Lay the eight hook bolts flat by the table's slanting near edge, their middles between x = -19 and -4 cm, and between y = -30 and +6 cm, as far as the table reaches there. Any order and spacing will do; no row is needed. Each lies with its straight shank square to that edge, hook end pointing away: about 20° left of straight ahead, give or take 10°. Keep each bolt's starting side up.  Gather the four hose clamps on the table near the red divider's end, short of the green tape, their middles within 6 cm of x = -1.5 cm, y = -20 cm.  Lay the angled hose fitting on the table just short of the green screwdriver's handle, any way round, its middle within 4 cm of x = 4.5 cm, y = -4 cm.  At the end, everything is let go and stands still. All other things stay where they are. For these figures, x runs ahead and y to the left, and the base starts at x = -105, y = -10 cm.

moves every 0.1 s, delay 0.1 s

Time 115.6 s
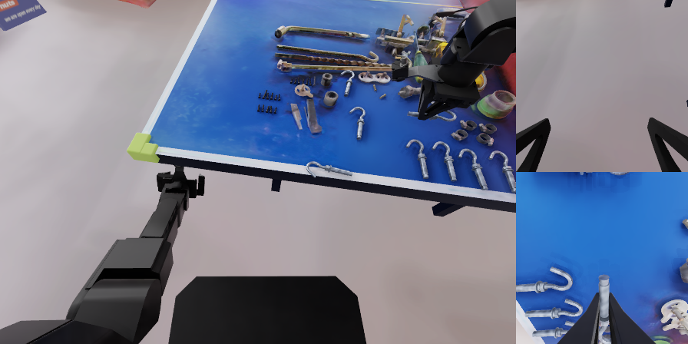C560 R584589336503600500525500597009e622505283 L432673349489555583598518501099e433601247

R493490505502500503492
R493490504
R494490504
R496492504
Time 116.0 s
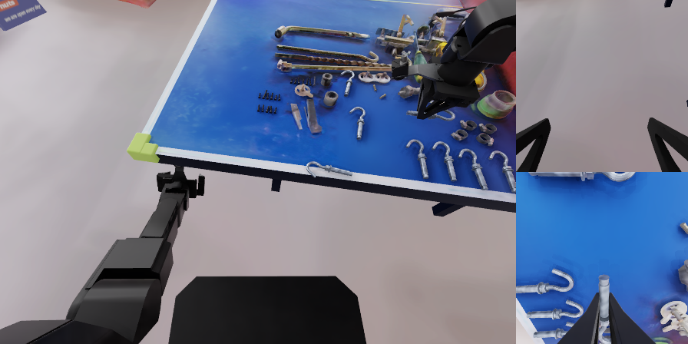C560 R583587337501600501525499597009e622505283 L432673349489555583598518501099e433601247

R497495502
R498498501
R499498500
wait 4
R500500500500478500492
R500500500500456499492
